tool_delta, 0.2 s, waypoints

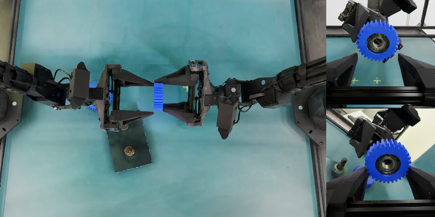R 15 645 178, -100 -2 -2, 0 -65 76, 54. L -20 653 168, 100 -1 -2, -2 -1 -100, 62. Camera 805, 3 98 22, 100 -3 0

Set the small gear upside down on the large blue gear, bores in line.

R500501500500500500459 L496500509501496500501
